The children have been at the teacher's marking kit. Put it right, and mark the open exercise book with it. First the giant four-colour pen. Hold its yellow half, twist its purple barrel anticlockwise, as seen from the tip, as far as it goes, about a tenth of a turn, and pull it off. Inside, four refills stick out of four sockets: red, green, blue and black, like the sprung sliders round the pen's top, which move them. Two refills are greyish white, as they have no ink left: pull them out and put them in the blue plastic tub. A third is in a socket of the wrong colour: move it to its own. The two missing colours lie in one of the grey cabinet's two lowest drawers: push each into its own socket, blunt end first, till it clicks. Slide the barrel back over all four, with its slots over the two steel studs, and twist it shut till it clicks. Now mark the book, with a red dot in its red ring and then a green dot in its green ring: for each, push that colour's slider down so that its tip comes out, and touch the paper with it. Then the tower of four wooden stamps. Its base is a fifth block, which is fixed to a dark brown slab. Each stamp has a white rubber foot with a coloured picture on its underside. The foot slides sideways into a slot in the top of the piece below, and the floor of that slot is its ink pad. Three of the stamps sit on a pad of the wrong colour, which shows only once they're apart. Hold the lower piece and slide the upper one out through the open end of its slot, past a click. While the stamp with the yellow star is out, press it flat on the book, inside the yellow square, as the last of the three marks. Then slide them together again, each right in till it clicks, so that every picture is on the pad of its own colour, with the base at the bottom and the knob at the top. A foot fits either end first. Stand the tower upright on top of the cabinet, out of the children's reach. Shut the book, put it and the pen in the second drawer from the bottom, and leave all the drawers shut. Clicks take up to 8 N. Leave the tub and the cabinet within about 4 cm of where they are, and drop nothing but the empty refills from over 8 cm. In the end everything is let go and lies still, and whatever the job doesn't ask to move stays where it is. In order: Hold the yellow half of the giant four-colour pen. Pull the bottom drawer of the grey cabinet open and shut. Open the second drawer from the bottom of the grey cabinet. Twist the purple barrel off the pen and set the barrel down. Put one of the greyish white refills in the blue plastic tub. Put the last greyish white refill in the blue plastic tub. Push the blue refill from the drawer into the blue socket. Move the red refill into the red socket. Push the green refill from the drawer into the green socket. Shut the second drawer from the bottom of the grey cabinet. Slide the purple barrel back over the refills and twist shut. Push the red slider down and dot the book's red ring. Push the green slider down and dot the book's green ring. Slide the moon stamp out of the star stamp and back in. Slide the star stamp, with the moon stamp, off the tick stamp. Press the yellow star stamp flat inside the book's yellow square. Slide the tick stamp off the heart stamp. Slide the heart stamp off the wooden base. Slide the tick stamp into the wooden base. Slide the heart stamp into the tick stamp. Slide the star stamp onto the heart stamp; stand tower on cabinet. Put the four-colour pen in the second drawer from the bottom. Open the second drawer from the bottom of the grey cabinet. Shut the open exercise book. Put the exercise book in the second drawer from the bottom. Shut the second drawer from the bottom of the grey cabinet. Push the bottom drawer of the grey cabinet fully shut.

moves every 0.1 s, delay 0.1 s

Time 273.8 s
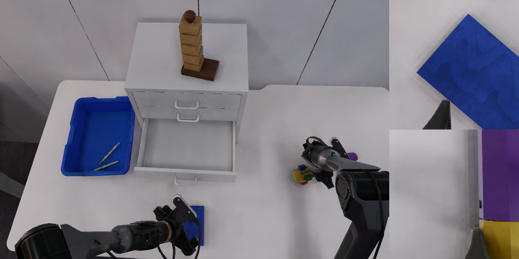C562 R607748336539591513532500405044 L491733289532592521569493428098

L500514484491459511500
L500518480491458511500
L498525475492457510500
L497529473494458509500
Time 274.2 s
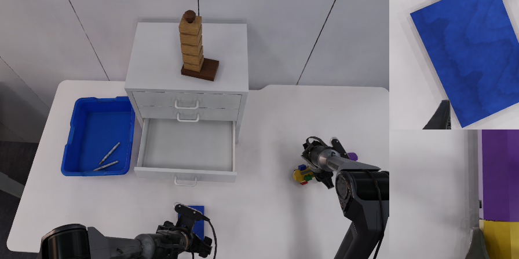C562 R607748336539591513532500405044 L494737282514597520594494466098

L493521482496470507500
L492510493499483505500
L492503500501494504500
L492501502501497503500
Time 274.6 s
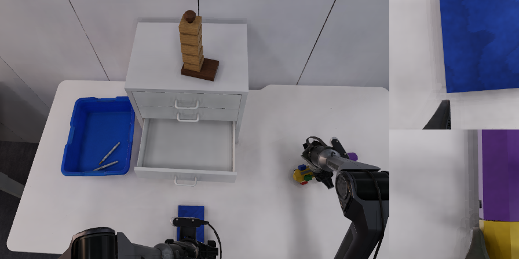C562 R607748336539591513532500405044 L494743276504598517600497495098

L492501502501498503500
L492501503501499504500
L493501502501499503500
L495501502
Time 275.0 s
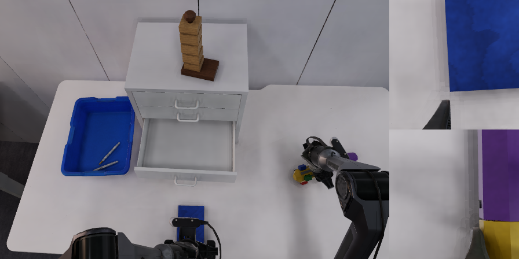C562 R607748336539591513532500405044 L493743276502598518600499496098

L498500501
hold
hold
hold
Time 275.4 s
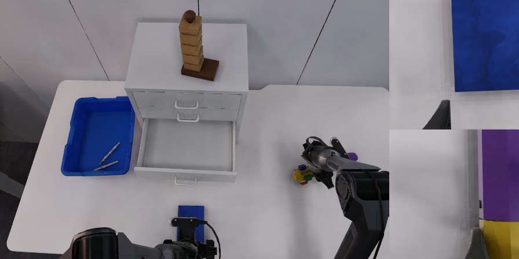C562 R607748336539591513532500405044 L492743276501598518600500497098

hold
L498507505
L497513510
L498517515
L500519517
L502516514
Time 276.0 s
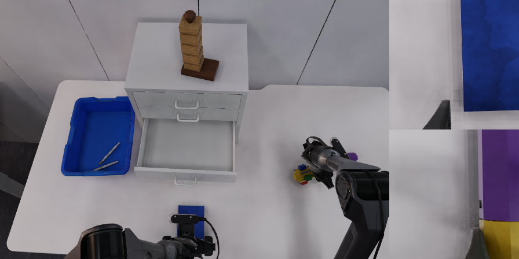C562 R607748336539591513532500405044 L490747280498598519600502497098

L503513511
L502511506
L500510502
L498510500
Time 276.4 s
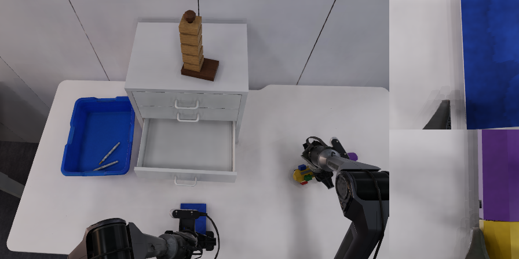C562 R607748336539591513532500405044 L492749283502598520600499496098

L497509499
L497509499
L497509499
L497509499
L497509499
L498503499
L499496500
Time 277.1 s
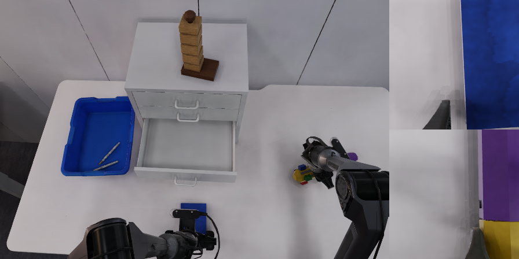C562 R607748336539591513532500405044 L492749283502598520600499496098

L499493500
L499491501
L502492505500498501500
L508493509
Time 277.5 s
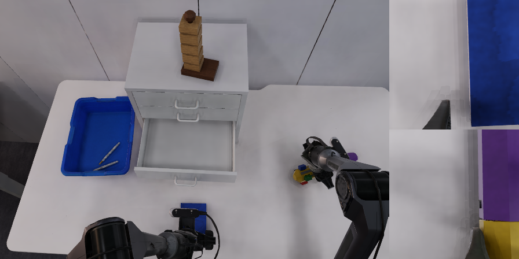C562 R607748336539591513532500405044 L491748284499598518600502497098

L510495508
L507497504
L503498501
L502499501
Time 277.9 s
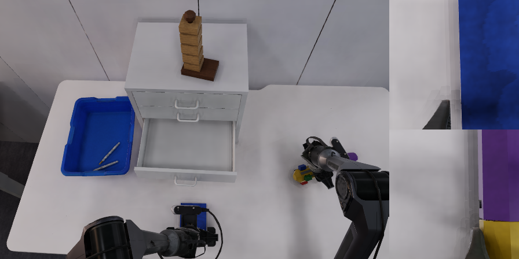C562 R607748336539591513532500405044 L493747285499598519600501497098

L502499501
L502499501
L502499500
hold
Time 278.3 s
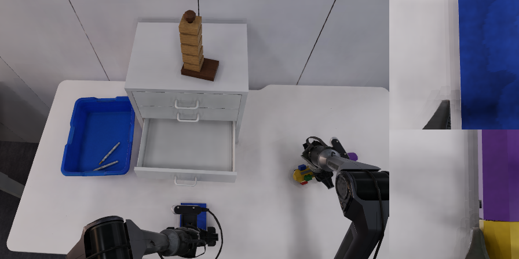C562 R607748336539591513532500405044 L493746286500598519600501498098

hold
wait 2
L501500500
L502502500
L502504500
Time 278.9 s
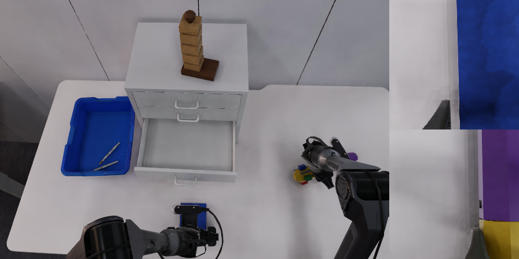C562 R607748336539591513532500405044 L494746286500598518600500498098

L501505500
L501507500
L502509500
L502510500
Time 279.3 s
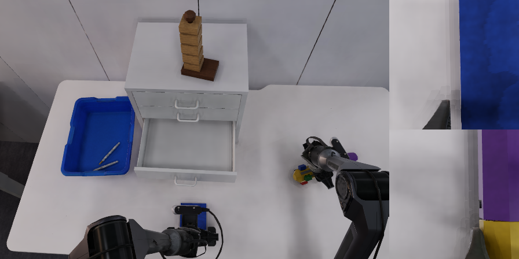C562 R607748336539591513532500405044 L493748286498598518600502498098

L503510500
L503507499
L502504499
L502503499
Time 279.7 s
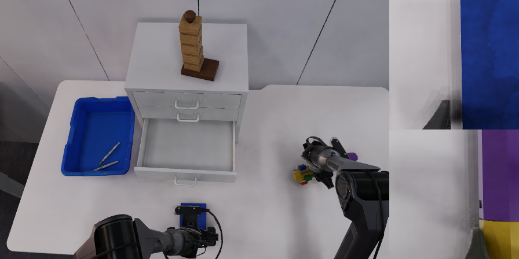C562 R607748336539591513532500405044 L493750286499598519600502498098

L501502498
L501502498
L501502499
L500502499
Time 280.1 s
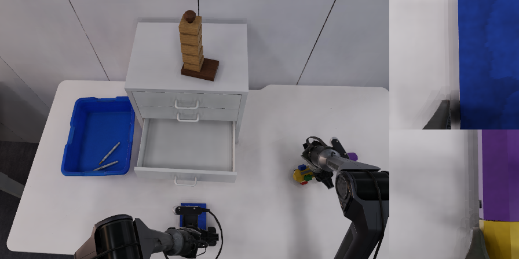C562 R607748336539591513532500405044 L493750286499598519600502498098

L499502499
L499501499
L498501499
L498501499
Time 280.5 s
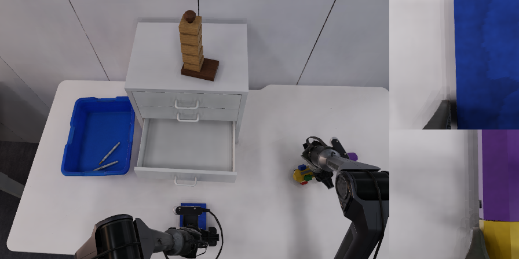C562 R607748336539591513532500405044 L494751286500598519600501498098

hold
hold
L499500500500500500460
L500500500500500500460
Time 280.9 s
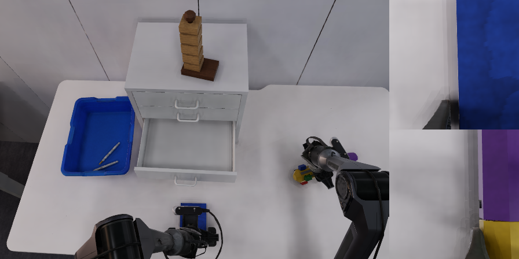C562 R607748336539591513532500405044 L493751286499598519600501498093

L501500500500500500460
L500500500500500500460
L500500500500500500460
hold
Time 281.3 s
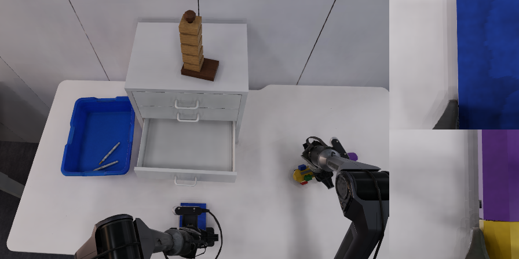C562 R607748336539591513532500405044 L493751286499598519600501498088

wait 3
R500489500 L500493499
R500479501 L501485498
R499465501500498499490 L500482498
R499454505501497499490 L499480499
R494462510500486497490 L491460498504504500490
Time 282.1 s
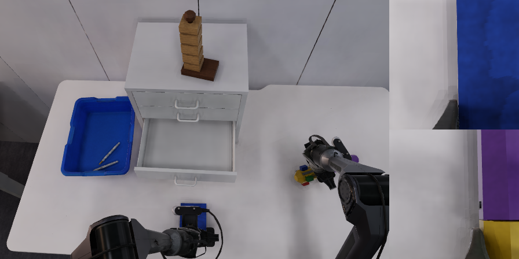C562 R607742334539591510532497405044 L494747285500598518600500498088

R487474515498476495490 L482440496507507501490
R480482517496467493490 L471429495508508501490
R477484517495463492490 L462428495507508500490
R473479515495459491490 L456434500505506498490
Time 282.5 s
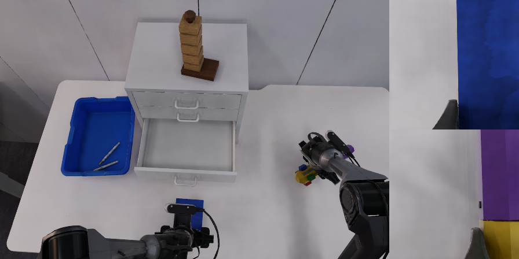C562 R603738336539591514553490416044 L489730284503597525600499492088

R469476513496457491490 L452439505503504495490
R461472509497456492490 L458444521503500492490
R455470505499456494490 L465447535503498490490
R450471505501458499490 L478452550504497492490
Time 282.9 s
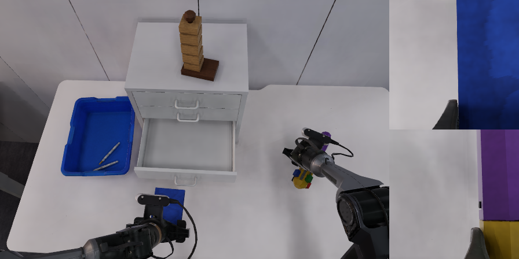C562 R594733336538590524584478450044 L474710289510595528599492490088

R448474506502461503490 L491454561505497495490
R445478509504464506490 L502462571503498500490
R442480510505466509490 L506472575499498504490
R441480513507468510490 L509489576493500508490
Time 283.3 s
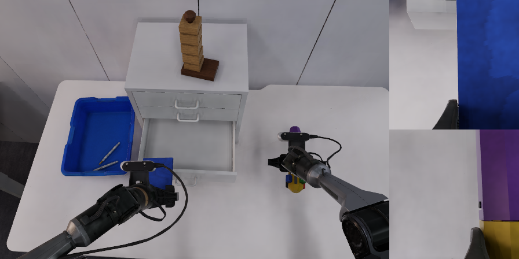C562 R579727335524591534597479489044 L470698309511594531599489497088

R441478516509469511490 L511502574490501510490
R453480516509476509490 L509514557492502508490
R465481515509483508490 L507520540495502506490
R478482514508491506490 L504521525499501502490
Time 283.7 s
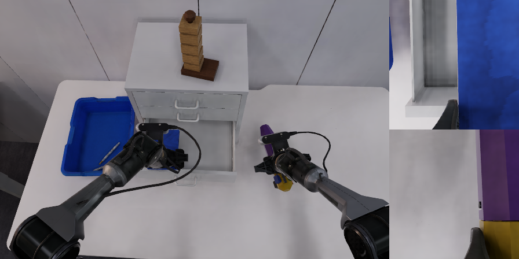C562 R565726337505592539597487518044 L474702332501598521600500497088

R485483514507495505490 L503520518502501500490
R488484513507497504490 L504518520506501499490
R489484513507497504490 L505520522508501498490
R489484514507498504490 L504522523509501499490
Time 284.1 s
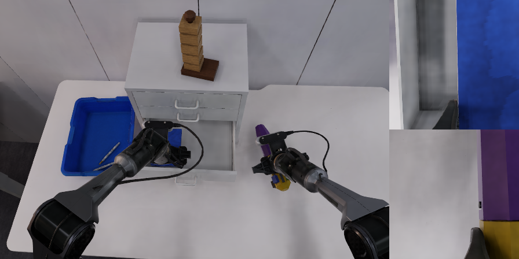C562 R563725337502592540597488522044 L475712338499598521600502496088

R489484514507498504490 L503518525510500499490
R490486512506498503490 L503515528510500498490
R493490509505499502490 L503513529509500498490
R497495505 L503512531507500498490
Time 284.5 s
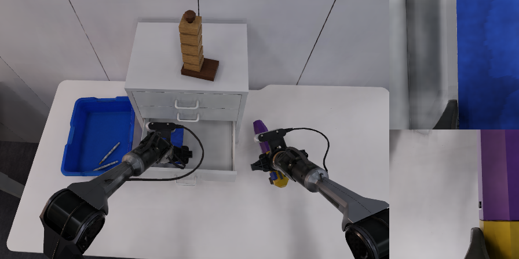C562 R561722340499590544597490523044 L475719343499596527600502496088

R500498502 L503510532505500499490
L504501525505500498490
L504495518504501498490
L504496510503501499490
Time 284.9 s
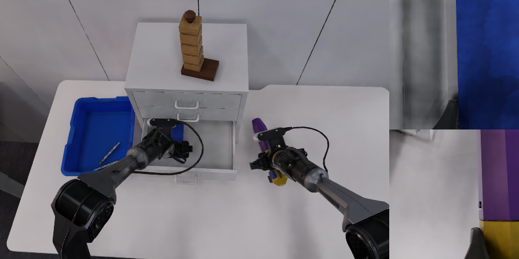C562 R560722340499589546597490523044 L475723349499596530600502497088

L504496509503501499490
L503496507503501499490
L503496507503501499490
L503496506
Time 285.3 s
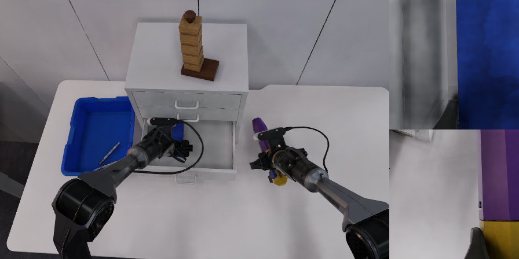C562 R561722341499589546597489523044 L475723350499595530600502497088

L503497505
L502497503
L501497502
L500498501
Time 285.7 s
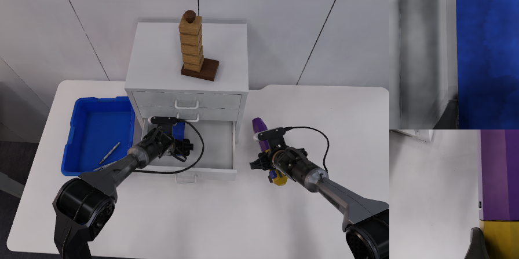C562 R561722341499589546597489523044 L476723352500595532600501496088

L500498501
L500498500
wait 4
L500499500500500500514
L500499500500500500512
L500499500500500500510
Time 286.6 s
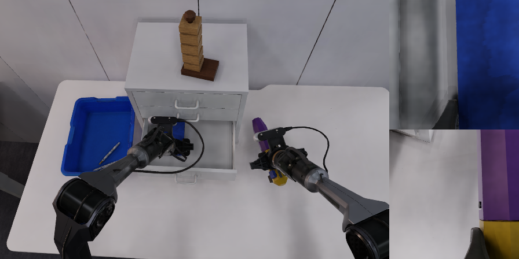C562 R561722341499589546597489523044 L476723352500595532600501496093

hold
hold
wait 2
L499494496
L499488492
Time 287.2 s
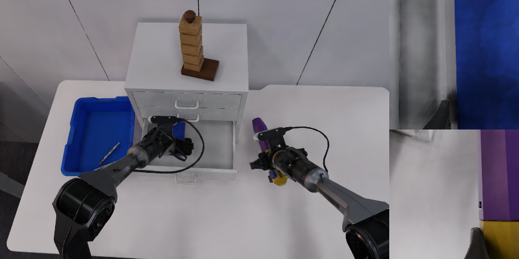C562 R561722341499589546597489523044 L476722352500595533600501496098

L498480487
L497476481
R503488493500496500490 L493468474497500497500
R506476486500492500490 L488463469498501492500
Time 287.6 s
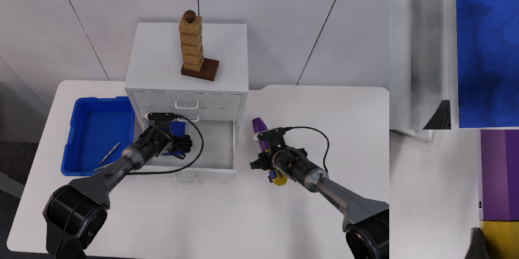C562 R561721341499589546597489523044 L475713351501593536600500497098

R503460472500482500490 L480457460501503485500
R499453459500475501490 L474453454503504481500
R481457456502466501490 L474467442505505481500
R464464458504461502490 L478481434507506482500
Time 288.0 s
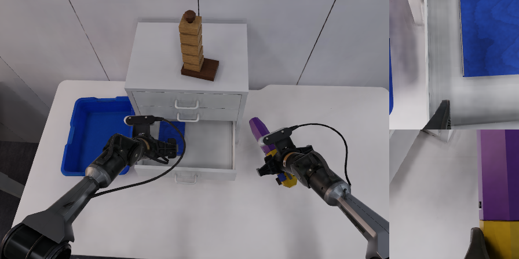C562 R560706333487587548590490542044 L468697338518591539598483494098

R447477471505459501490 L483511431506506488500
R435486481506459500490 L486533433504506492500
R426492497505460497490 L489549449504503498500
R421494510505461495490 L490555463504501501500
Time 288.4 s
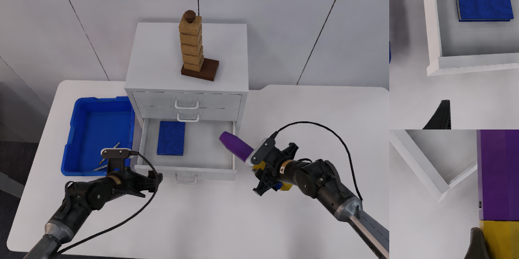C562 R543697325466584543562485577044 L461699316533584543595471486098

R420497521503461493490 L491549487508498504500
R421498525502461493490 L493543504512497507500
R427500527501461493490 L498532521516496508500
R431502526500460494490 L501525530519496509500
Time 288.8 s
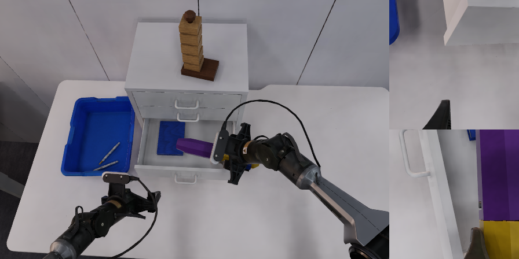C562 R517695335456585530521477595044 L458714311528580552596477484098

R449509514499472496490 L501515521513497506500
R464515502497485498490 L500508510507498502500
R481523495494495499490 L499506500
R489526495492498500490 L499508496
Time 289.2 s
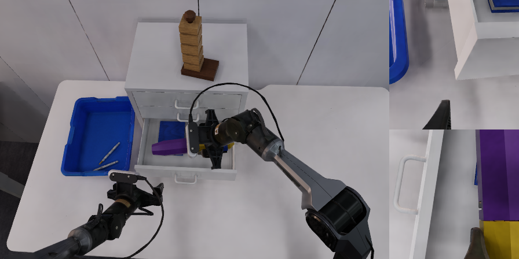C562 R501698341454587517491476597044 L459717318522573565597484484098

R494528496491499501490 L499508495
R496528498491500501490 L498508494497500501500
R497529498491500501490 L499506495
R498530499490500501490 L499504497
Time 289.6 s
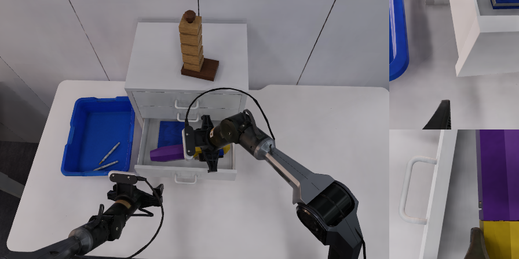C562 R499705341455588511490482598044 L458718318522573564597485484098

R498531499490501501490 L500503499
R497531498490501501490 L500501499
R497529498490501501490
R497528497490500501490
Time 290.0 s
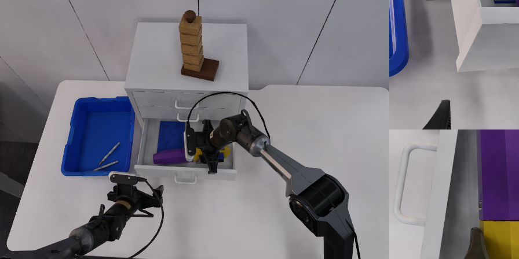C562 R500716341456590503492492599044 L458719317522574563598485484098

R497518498492500501490
R497509497494500501490
R498502496496500502490
R498501495496500502490
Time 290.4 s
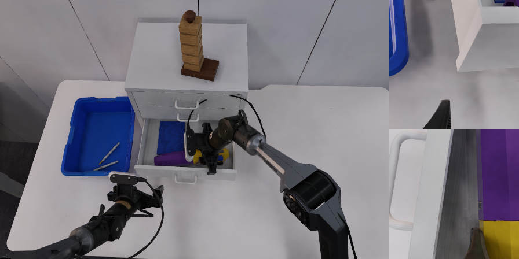C562 R500721342456590500492496600044 L458719317522574563598485484098

R498502495496500501490
R498502495496500501490
R499502496497500501490
R499501498
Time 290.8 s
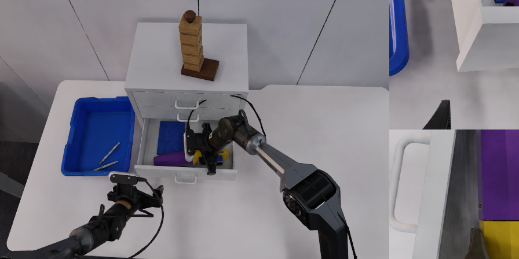C562 R499721341455589498492498600044 L458719317522574563598485484098

hold
hold
hold
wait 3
R500500500500500500515 L500500500500500500460
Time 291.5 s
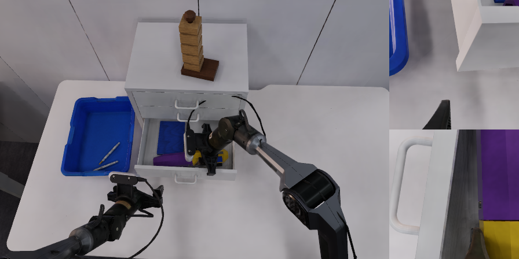C562 R499721340455589497492499600044 L458719317522574563598485484098

R500500500500500500515 L500500500500500500460
R500500500500500500512 L500500500500500500460
R501502499 L500500500500500500460
R502503499 L500500500500500500460
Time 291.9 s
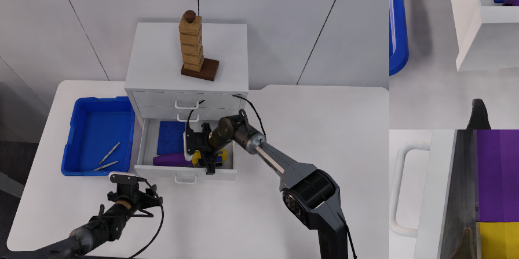C562 R499720341454589498492499600057 L458719317522574563598485484044

R502503499 L500500500500500500464
R502502499 L500500500500500500480
R502502499
R502502499
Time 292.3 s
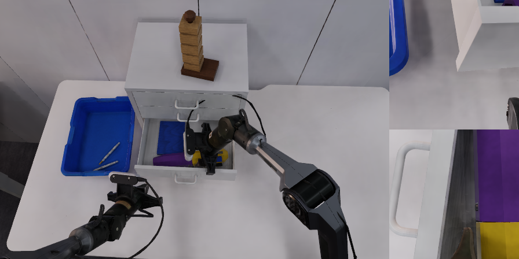C562 R499720341454589498492499600057 L458719317522574563598485484000

R501502499
R501502499
hold
hold
R501488500504499500500
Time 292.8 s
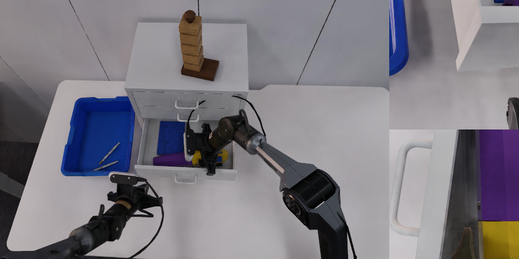C562 R499721340454589497492499600057 L458719317522574563598485484000

R501475500508499500500
R500465500511499501500
R498461500512500501500
R509464499509503501500 L500500501502501501500
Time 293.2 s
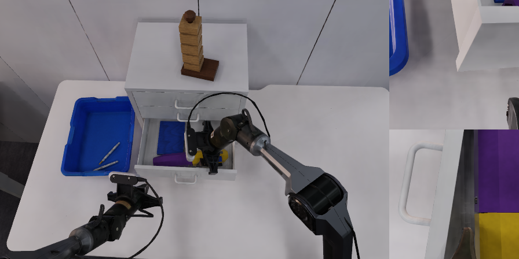C562 R500712340454589504490490599057 L458719317522574563598485484000

R521467497506506501500 L501499501503502502500
R544473493501512500500 L502497502506503503500
R561477491498518500500 L503495503508503505500
R573481489497523501500 L503494503509502504500
